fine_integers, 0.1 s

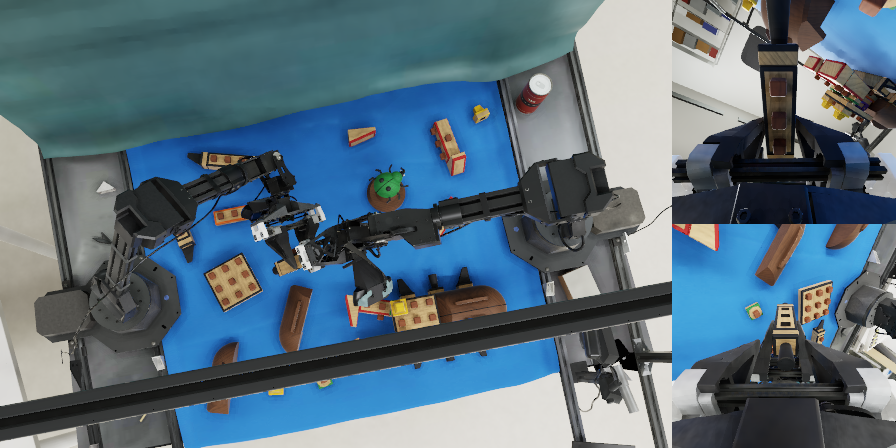R 8 55 189, 3 53 -85, -23 83 51, 54. L 10 88 143, -98 -12 -17, 20 -83 -52, 31. Camera -193 47 1399, 20 -3 -98, -18 -98 0
837,5528,18856,-3289,29142,8307,5391,951,8799,14302,-20929,-7358,18207,3106

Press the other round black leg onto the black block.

683,3458,23250,-3255,29078,8545,5516,1166,8859,13517,-20747,-7421,18190,0
